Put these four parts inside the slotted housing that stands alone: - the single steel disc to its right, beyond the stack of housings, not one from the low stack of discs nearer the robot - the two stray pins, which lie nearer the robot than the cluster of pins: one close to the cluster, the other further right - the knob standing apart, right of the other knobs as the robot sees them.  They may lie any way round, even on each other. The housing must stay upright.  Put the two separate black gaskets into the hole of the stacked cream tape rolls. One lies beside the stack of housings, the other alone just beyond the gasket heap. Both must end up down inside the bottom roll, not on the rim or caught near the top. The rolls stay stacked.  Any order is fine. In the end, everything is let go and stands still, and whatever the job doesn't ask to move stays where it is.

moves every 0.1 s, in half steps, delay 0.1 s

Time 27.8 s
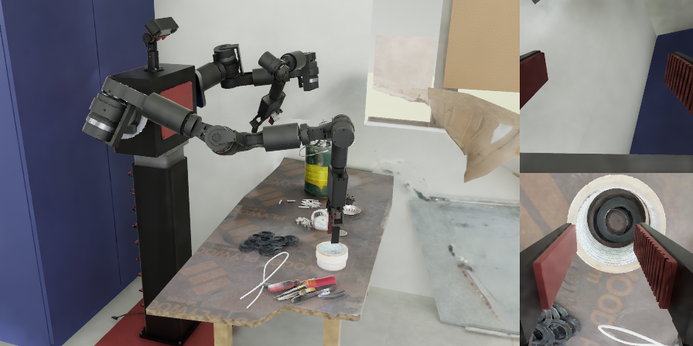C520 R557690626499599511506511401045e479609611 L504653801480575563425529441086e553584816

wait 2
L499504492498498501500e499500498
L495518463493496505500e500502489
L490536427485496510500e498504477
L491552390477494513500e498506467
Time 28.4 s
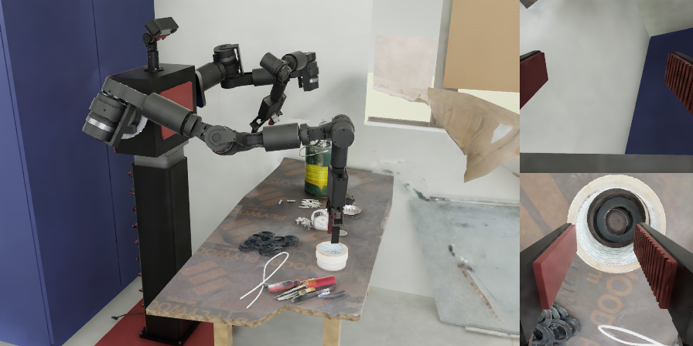C520 R557690626499599511506511401045e479609611 L503658790474579556425519437086e552585813

L501564359471492513500e495510459
L515578332466492511500e495512451
L533588313460494506500e492512445
L559592301455498500500e489514442
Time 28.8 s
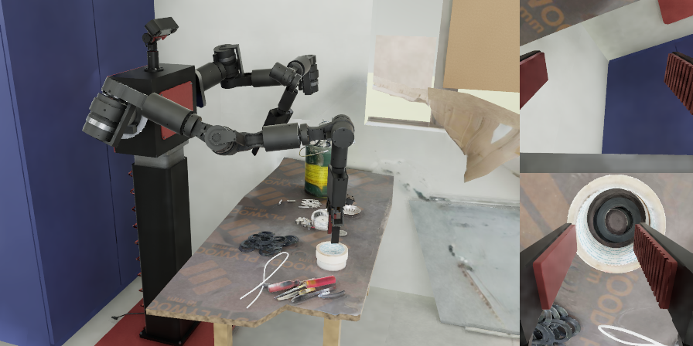C520 R557690626499599511506511401045e479609611 L506673759466587535426498433086e551587805

L585592298454502491500e486516439
L610590301453504483500e483518438
L631580313455508476500e480516439
L646566329459512470500e478516440
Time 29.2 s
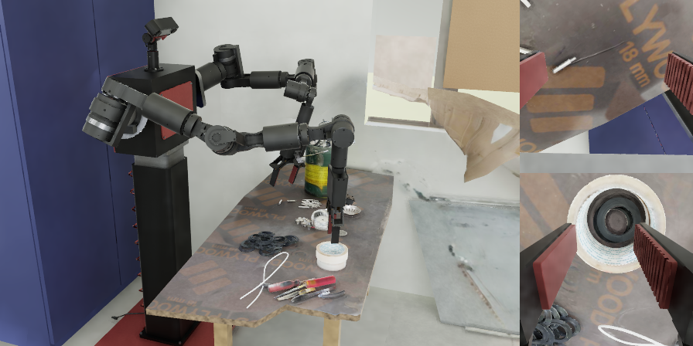C520 R557690626499599511506511401045e479609611 L529691717477597503421483441086e548590793

L649548349467516468500e477516443
L644532370470518466500e476516447
L631516392475516467500e480514458
L609506419483514470500e484512468
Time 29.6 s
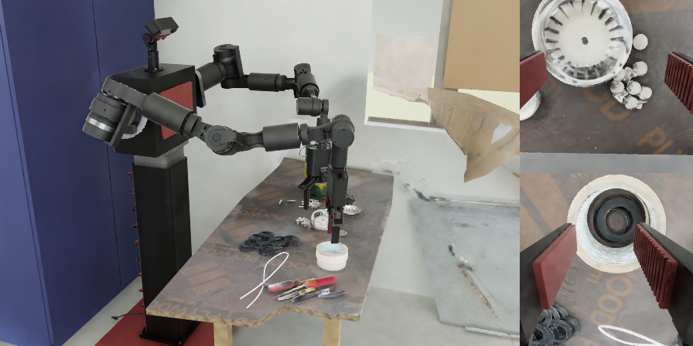C520 R557690626499599511506511401045e479609611 L559698688500598481411492455086e544592783

L580500440487512477500e487508475
L545498466493506486500e493504486
L517500489498502494500e496502495
hold
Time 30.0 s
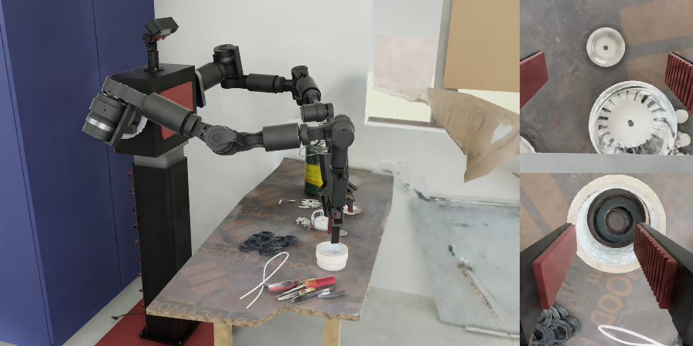C520 R557690626499599511506511401045e479609611 L571698680510596475408500461086e542594779

hold
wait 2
L503520490e491514486
L509556478e473540461
L509566478e468546459
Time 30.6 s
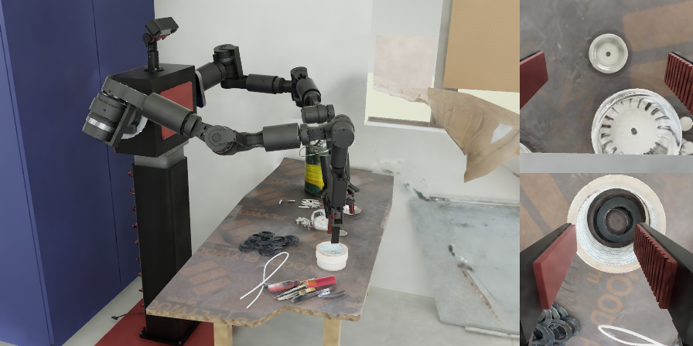C520 R557690626499599511506511401045e479609611 L572704677511596475408500461086e540597776

L500536489e481526477
L499510496
hold
hold
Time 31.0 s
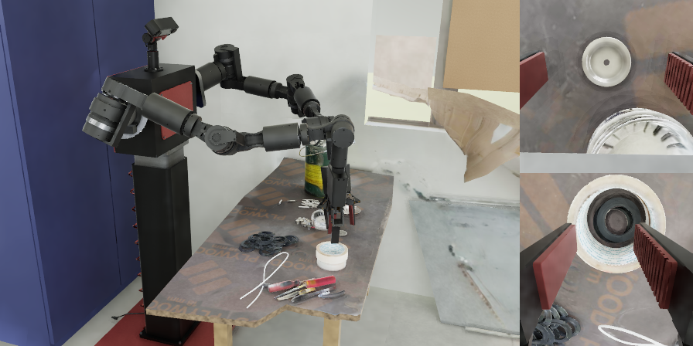C520 R557690626499599511506511401045e479609611 L572708677510596476408500461086e537601773

hold
hold
L499500498500500500473
L500502496500500500473
L499502496500500500475
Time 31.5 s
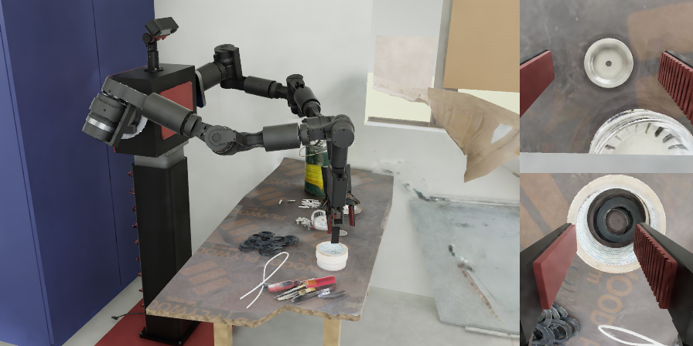C520 R557690626499599511506511401045e479609611 L573708676511596475408500461059e537601772

L499500498500500500494
hold
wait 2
L500504500
L499508498
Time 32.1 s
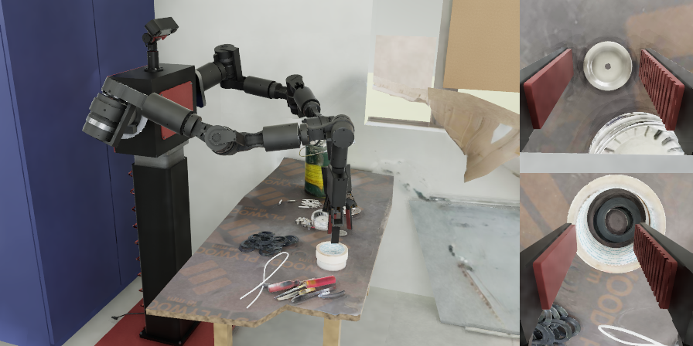C520 R557690626499599511506511401045e479609611 L573708676511596475408500461053e536602771

L501512497
L501512497
L499508498500500500480
L499502498500500500480
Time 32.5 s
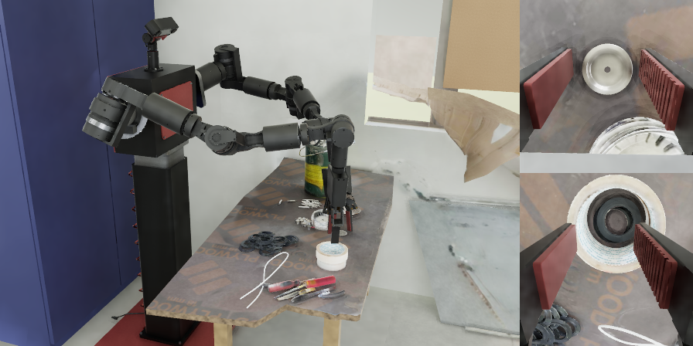C520 R557690626499599511506511401045e479609611 L573710675511596475408500461043e535602771

L500500500500500500488
L500500500500500500493
L500500500500500500493
L500500500500500500493
L500488504
L498478507
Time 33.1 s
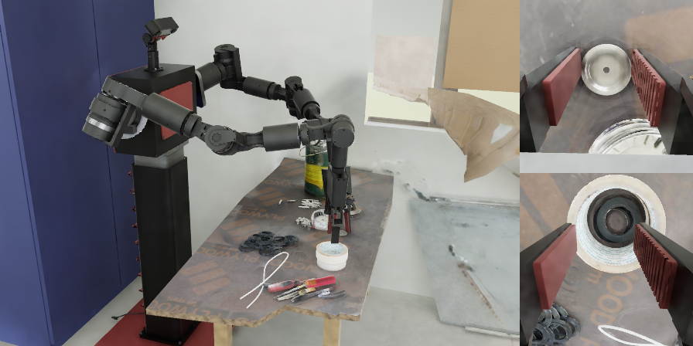C520 R557690626499599511506511401045e479609611 L572710675510596475408500462041e536602771

L496474508
L500470504
L501470502
L502470499
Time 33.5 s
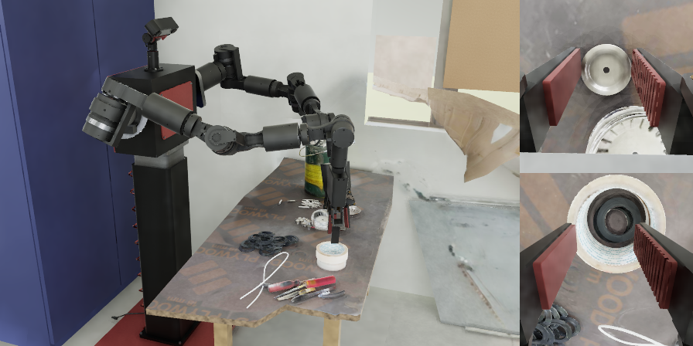C520 R557690626499599511506511401045e479609611 L572703676511596475408500462041e538598773

L502470499
L499470498
L500472500
L500472500
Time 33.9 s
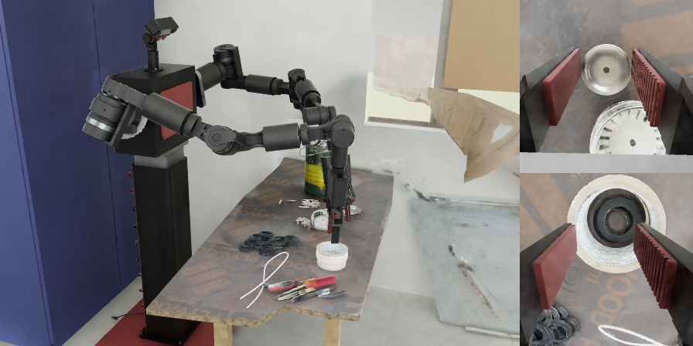C520 R557690626499599511506511401045e479609611 L572697676511596475408500462041e539595774

L502470499
L499480498
L499492498
hold
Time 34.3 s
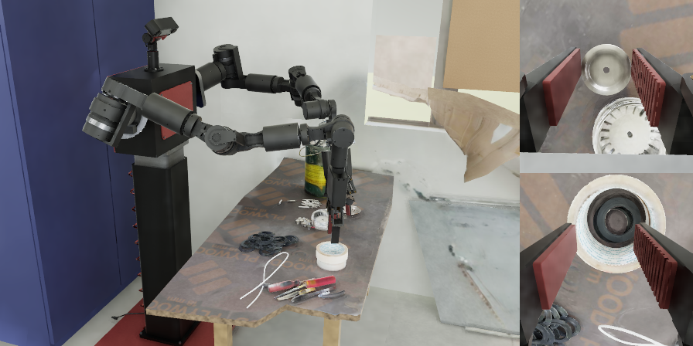C520 R557690626499599511506511401045e479609611 L572694676511596475408500462041e540592775

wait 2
L508502516502504499490e505494507
L531504555509516495490e516478526
L553510604517528489490e528460547
L563518647523534492490e535450566
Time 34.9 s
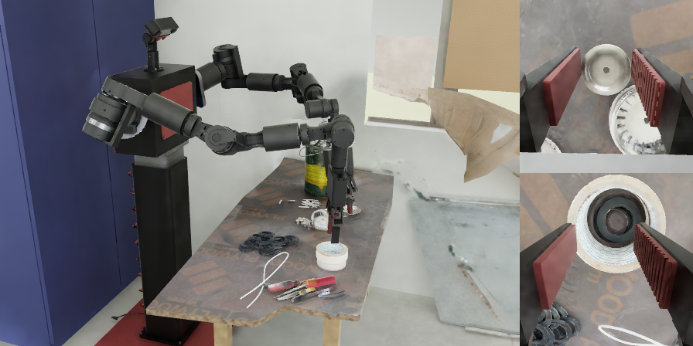C520 R557690626499599511506511401045e479609611 L578696691511598482403507478041e543587782

L556524667525532497504e533450571
L542524653520522501500e524458566
L523516602511512502490e514472544
L510504543505504502490e504488518
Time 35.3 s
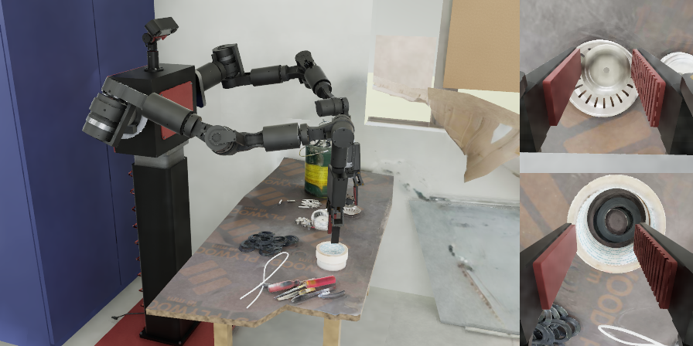C520 R557690626499599511506511401045e479609611 L586700718509599493401508494041e547581791

L503500508
hold
hold
hold
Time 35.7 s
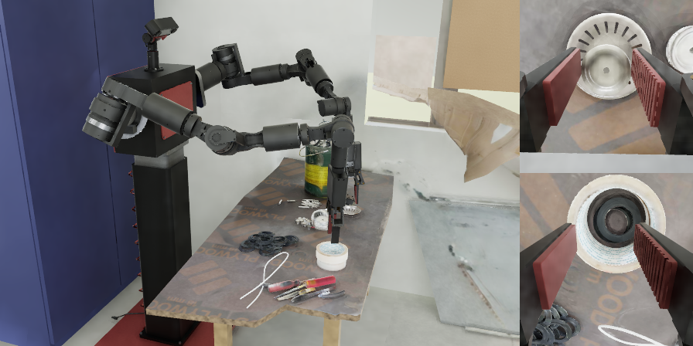C520 R557690626499599511506511401045e479609611 L586700718508599493400508494041e548581792

hold
L502512499
L501522497
L501528497
L499526498
L500514500500500500514
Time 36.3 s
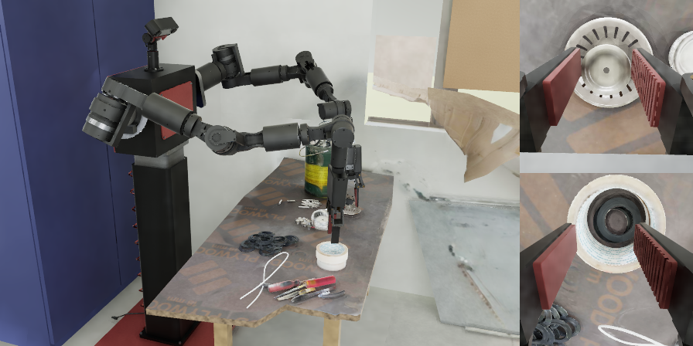C520 R557690626499599511506511401045e479609611 L586704717508599493400508494041e548582791

L501504502500500500507
L500500500500500500505
hold
hold
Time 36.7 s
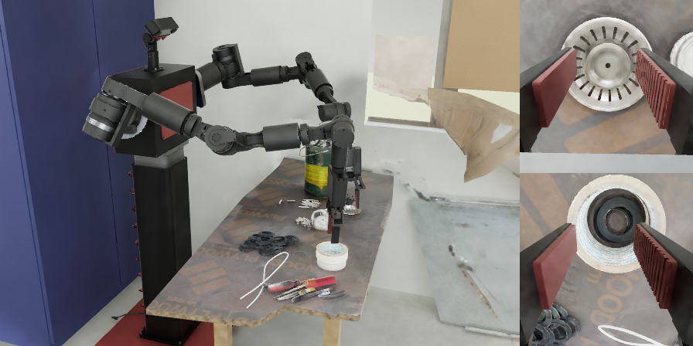C520 R557690626499599511506511401045e479609611 L586705717508599492400508494048e547583791

hold
L500488500500500500473
L500476500500500500473
L500472500500500500483
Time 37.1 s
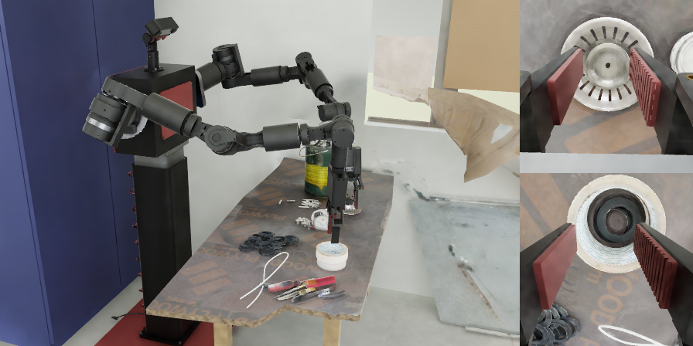C520 R557690626499599511506511401045e479609611 L586703717509599493400508495019e547582791

L502472499
L502480499
L500480500
L498476501
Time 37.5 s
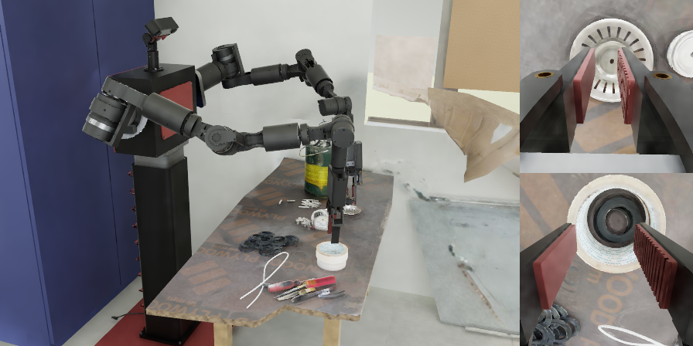C520 R557690626499599511506511401045e479609611 L586698717509599493400508495018e547579792

L499470498
L502470499
L502480499
L500494500
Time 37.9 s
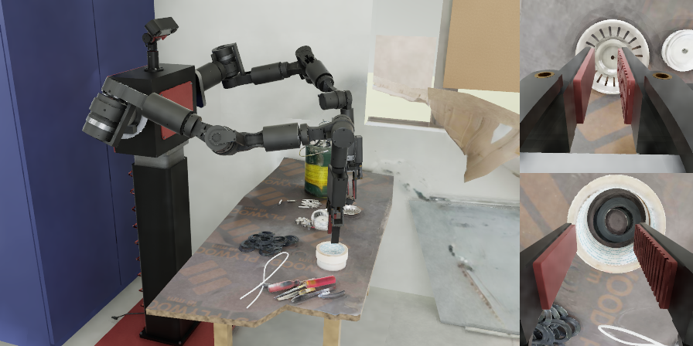C520 R557690626499599511506511401045e479609611 L586693717509599493400508495018e547577793

hold
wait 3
L498498494499504498500e499500496
L489494476501514497500e495506487
L479492455501526497500e491518471
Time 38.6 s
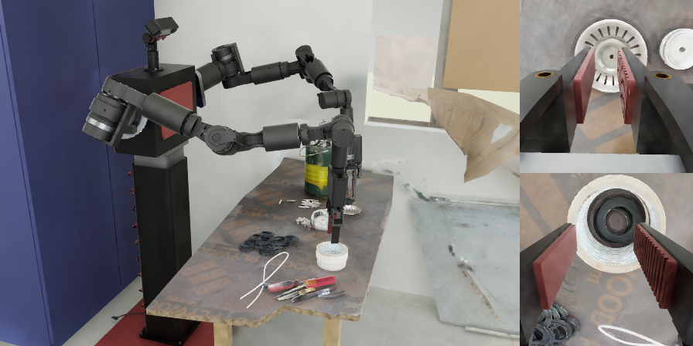C520 R557690626499599511506511401045e479609611 L585692714509599492400509502018e547578790

L466492436501538497500e488526462
L450492423501546497500e483534453
L437494417502550499500e478542446
L427498418503554501500e475548443
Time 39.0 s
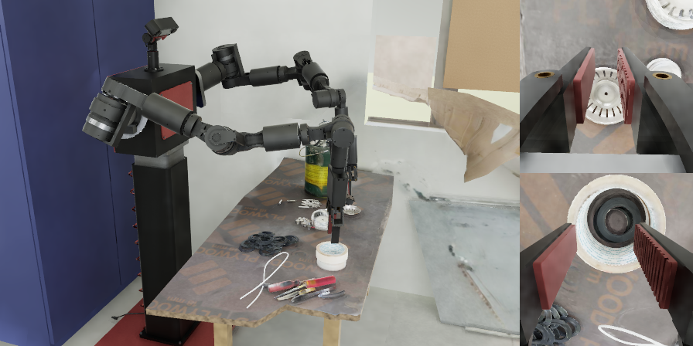C520 R557690626499599511506511401045e479609611 L577690700509599490406511533018e544583783

L416504424502554506500e470550443
L410512435503552508500e467552446
L410518446501548508500e465552451
L411524461502544510500e465552458
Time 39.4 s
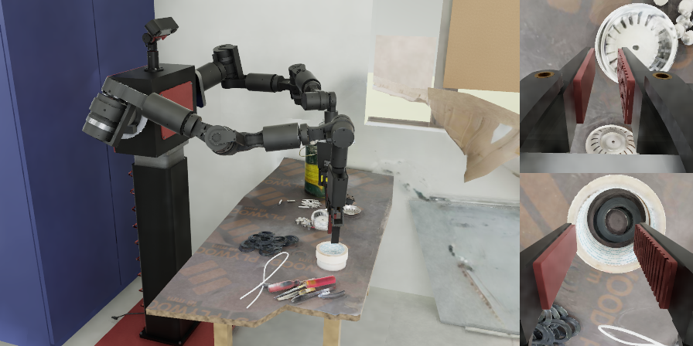C520 R557690626499599511506511401045e479609611 L557692686500600490430507571018e537594771

L416528474504538511500e464548460
L426526485504530511500e469540467
L443522491502522510500e477528479
L466514495500514506500e487518488
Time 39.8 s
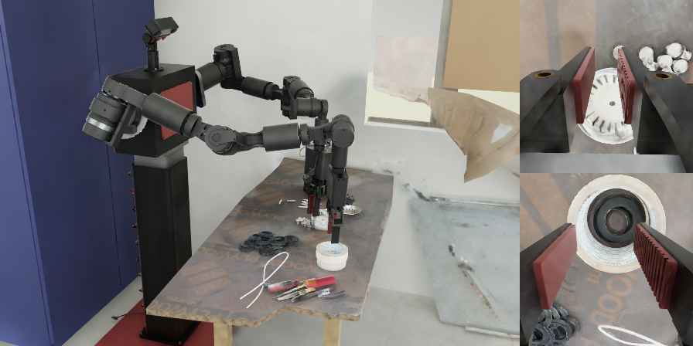C520 R557690626499599511506511401045e479609611 L545696683491599493445501584018e532601766

L487506499e493508492
hold
hold
hold
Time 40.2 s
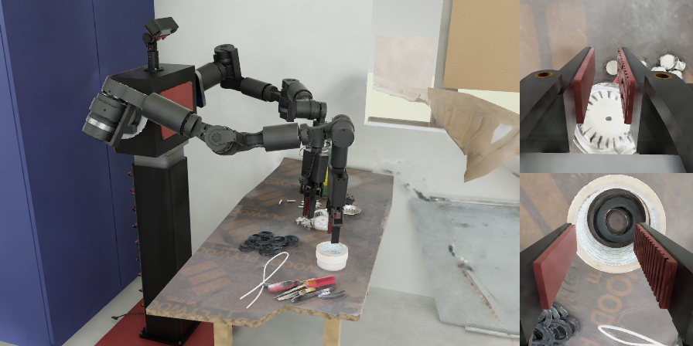C520 R557690626499599511506511401045e479609611 L543697683490599493447501585018e531603766

hold
L499514503e497506499
L496540506e497520503
L496544508e497524503
L498524505e496512500
L499506503
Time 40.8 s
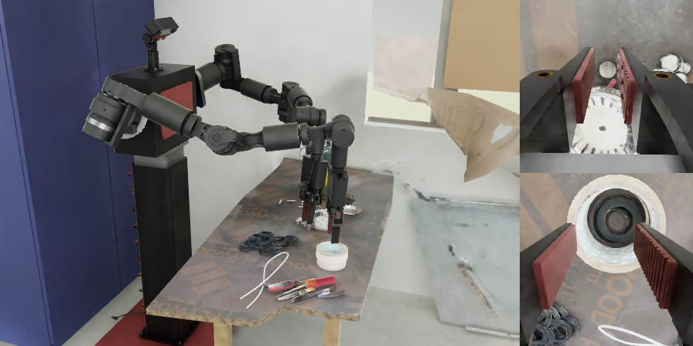C520 R557690626499599511506511401045e479609611 L543704684490599494447500585018e531606766

hold
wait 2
L503506497500500500510
L507512495500500500510
L506520498500498500507
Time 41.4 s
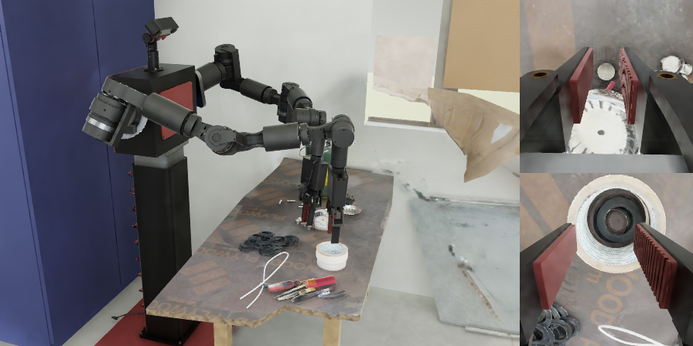C520 R557690626499599511506511401045e479609611 L543705684490599494447500585026e531607766

L503526503
L501518504
L501506502500500500482
L500500500500500500482
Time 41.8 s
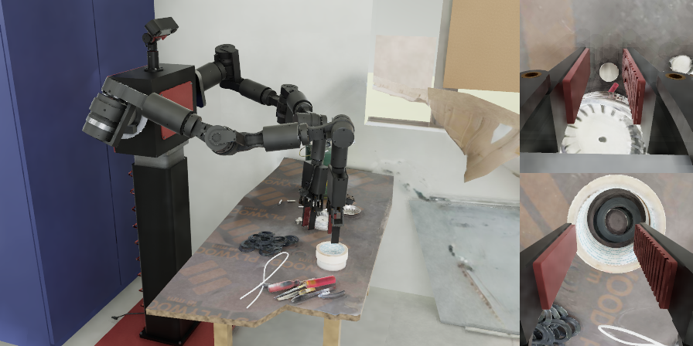C520 R557690626499599511506511401045e479609611 L544708684490599494447500585017e530608766

L500500500500500500488
L502500499500500500494
L502500499500500500494
L500500500500500500494
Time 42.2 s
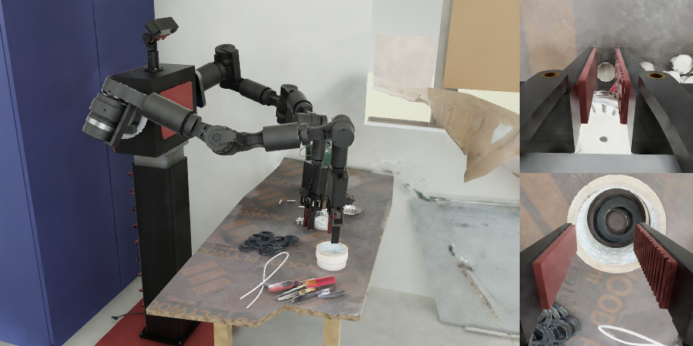C520 R557690626499599511506511401045e479609611 L544708684490599494447500585014e530608766

L497488499
L497476497
L497472497
L499472498
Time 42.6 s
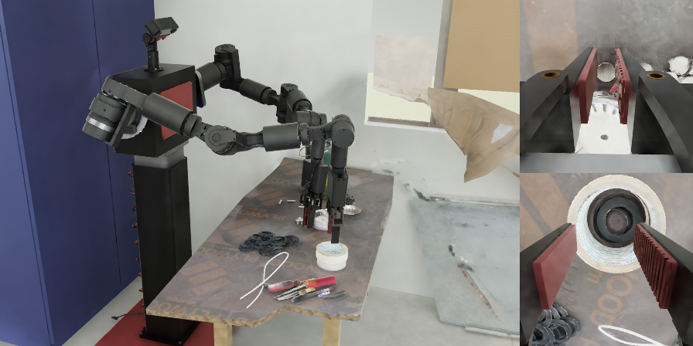C520 R557690626499599511506511401045e479609611 L543704683490599494447500585014e530607766

L499472498
L500470500
L500470500
L502470499
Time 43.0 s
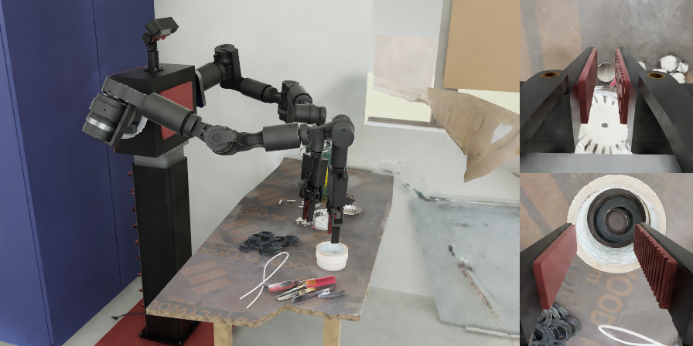C520 R557690626499599511506511401045e479609611 L543699683490599494447500585014e531604766

L502470499
L502472499
L499482498
L499494498
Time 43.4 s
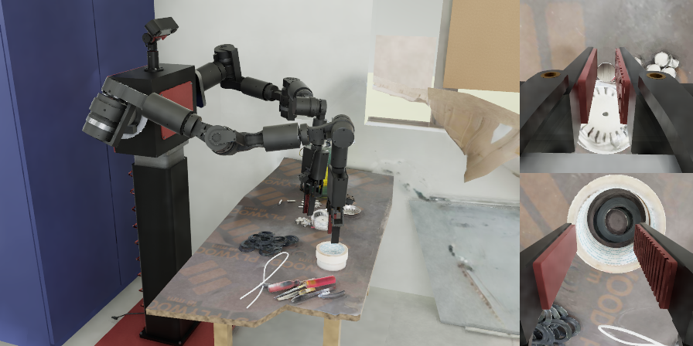C520 R557690626499599511506511401045e479609611 L543694683490599494447500585014e532601766

hold
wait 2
L524498506499494498490e507494506
L585498528498476488490e533478537
L648502567497458480490e560460576
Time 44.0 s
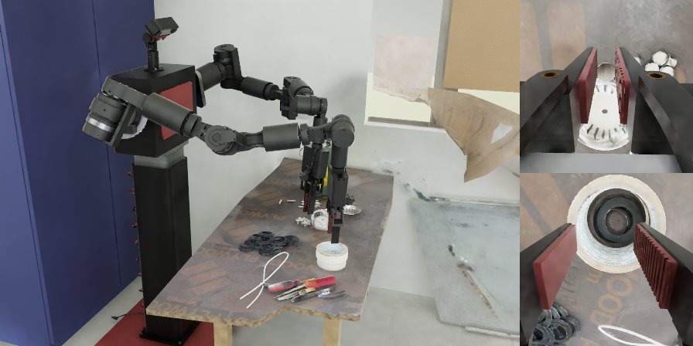C520 R557690626499599511506511401045e479609611 L554694687496600492437504577014e537598774

L677514609497446480490e571452606
L669526644499442485490e565452617
L630534650502450493490e548460606
L576526608503466497490e526474571
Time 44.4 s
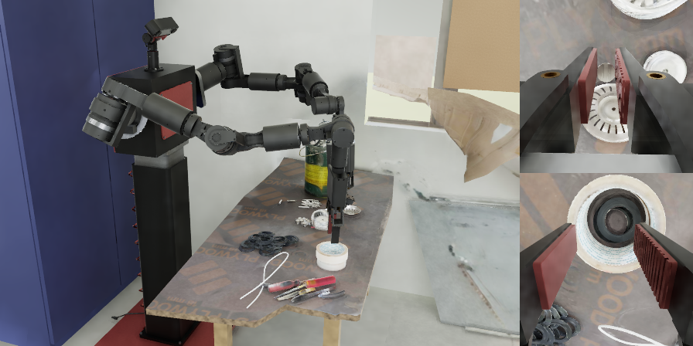C520 R557690626499599511506511401045e479609611 L584699714508599493413511548014e547591790

L533510548501486497490e511490530
L508502510
hold
hold
